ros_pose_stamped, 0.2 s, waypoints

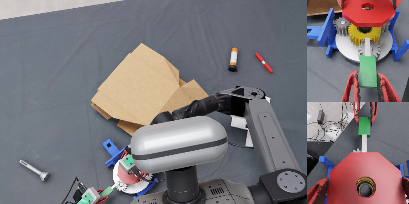R 206 106 105, -34 61 -72, 87 49 -1, 82. L 150 212 82, 39 -75 -53, -89 -46 1, 19. Camera -26 80 1287, 36 -8 -93, -22 -98 0
right_pose: {position: {x: 0.2065, y: 0.1055, z: 0.1049}, orientation: {x: -0.471, y: -0.798, z: -0.187, w: 0.326}}
right_gripper: {position: 0.0818}
left_pose: {position: {x: 0.1496, y: 0.2123, z: 0.0824}, orientation: {x: 0.749, y: -0.453, z: 0.412, w: 0.252}}
left_gripper: {position: 0.0192}

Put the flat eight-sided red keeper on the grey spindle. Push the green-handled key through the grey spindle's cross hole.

right_pose: {position: {x: 0.2075, y: 0.1040, z: 0.1022}, orientation: {x: -0.469, y: -0.797, z: -0.192, w: 0.328}}
right_gripper: {position: 0.0412}
left_pose: {position: {x: 0.1504, y: 0.2123, z: 0.0824}, orientation: {x: 0.749, y: -0.454, z: 0.414, w: 0.249}}
left_gripper: {position: 0.0000}
